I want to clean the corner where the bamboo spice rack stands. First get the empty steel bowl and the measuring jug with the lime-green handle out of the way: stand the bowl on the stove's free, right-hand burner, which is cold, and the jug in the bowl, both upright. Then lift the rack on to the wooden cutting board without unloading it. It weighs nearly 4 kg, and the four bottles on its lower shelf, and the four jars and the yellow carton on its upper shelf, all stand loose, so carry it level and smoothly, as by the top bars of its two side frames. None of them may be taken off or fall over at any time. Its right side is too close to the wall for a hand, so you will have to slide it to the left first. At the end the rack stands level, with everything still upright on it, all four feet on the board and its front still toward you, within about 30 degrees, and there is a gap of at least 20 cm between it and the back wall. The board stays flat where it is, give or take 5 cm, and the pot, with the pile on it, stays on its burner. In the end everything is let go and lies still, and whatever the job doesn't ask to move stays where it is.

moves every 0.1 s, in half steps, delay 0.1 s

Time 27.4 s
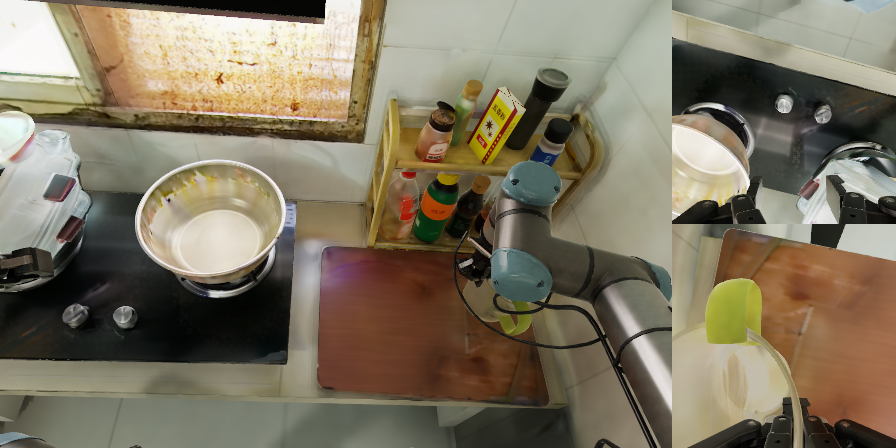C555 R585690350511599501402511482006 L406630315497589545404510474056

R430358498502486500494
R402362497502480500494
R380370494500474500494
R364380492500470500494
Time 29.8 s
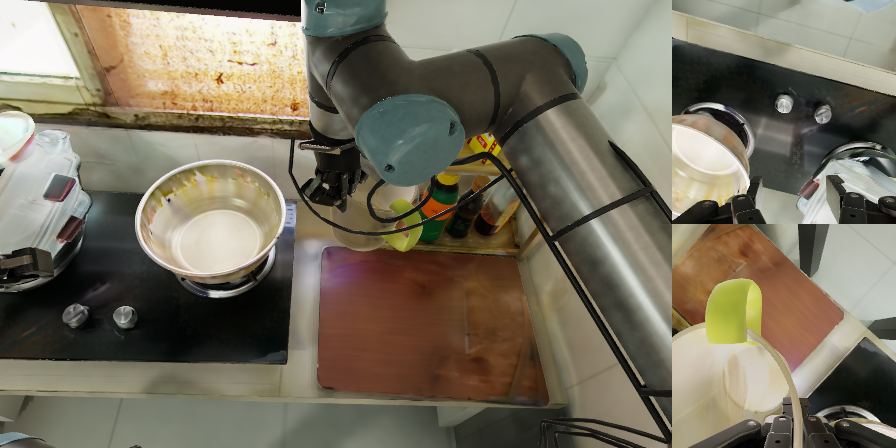C555 R509627347508599506426510434006 L406630315497589545404510474056

R496496500
hold
hold
hold
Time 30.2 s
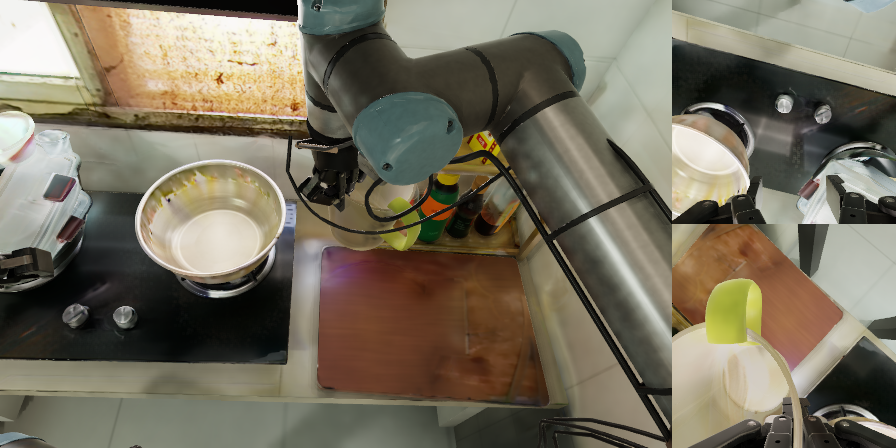C555 R509627347508599507426510434006 L406630315497589545404510474056

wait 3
R489500505500496500494
R454494519500488500494
R401488535500478500494
R339486548500464500494
R283490552500454500494
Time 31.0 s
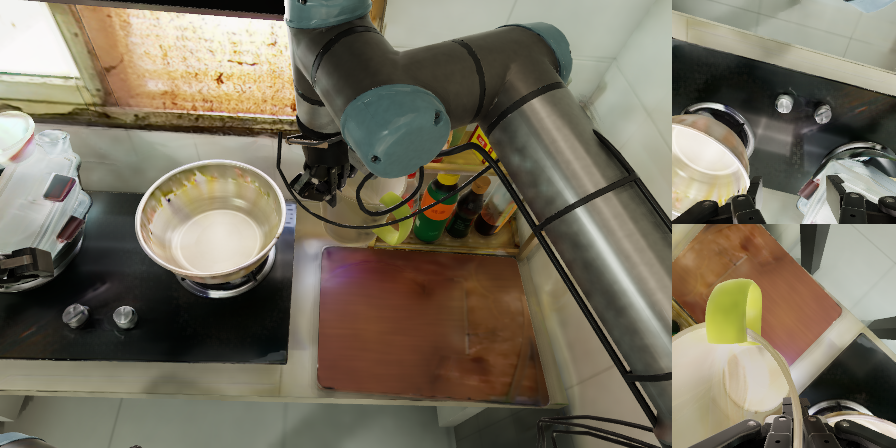C555 R503626349508599507429510431006 L406630315497589545404510474056

R237500544500446500494
R285504530500456500494
R275518514500456500494
R279528499500456500494
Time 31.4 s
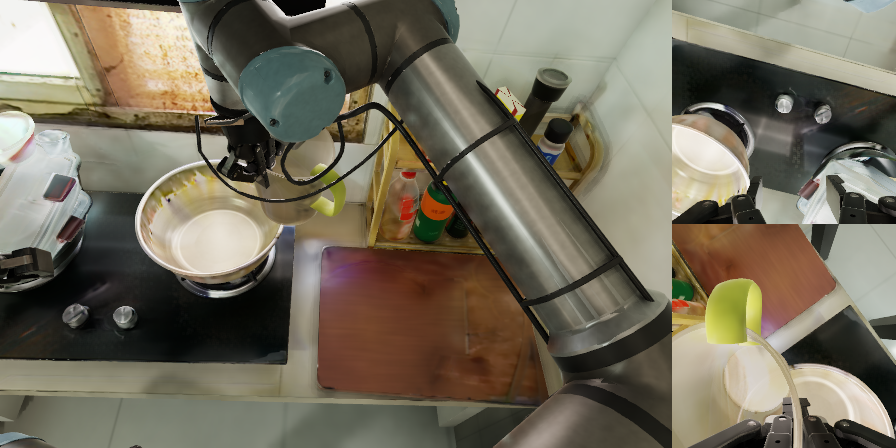C555 R474625355506599509445511417006 L406630315497589545404510474056

R288534488500458500494
R323532482500466500494
R377526484500476500494
R425516487500486500494
